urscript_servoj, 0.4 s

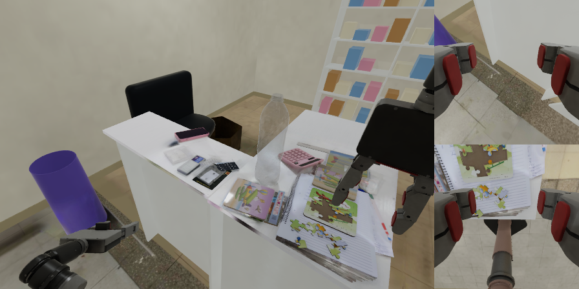R joints 1 85 -135 68 70 -130 -89, 405 -346 146, 0 1 -100, -62 -79 -1, 106. L joints -87 -91 110 -93 22 46 -29, 608 413 -226, 74 0 -68, -1 -100 -2, 104. Torso joints 147. Base. Head 0 34. Camera 74 2 547, 84 2 -55, 2 -100 1
servoj([0.0091, 1.4760, -2.3579, 1.1789, 1.2171, -2.2775, -1.5472]) # right
rq_move(1) # right
servoj([-1.5206, -1.5861, 1.9183, -1.6176, 0.3863, 0.8089, -0.5007]) # left
rq_move(4) # left
set_torso([0.147])
set_base([0.000, 0.000, 0.0000])
set_head([-0.0004, 0.5879])

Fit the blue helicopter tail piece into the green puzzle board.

rq_move(2) # right
rq_move(0) # left
set_base([0.018, -0.008, 0.0329])
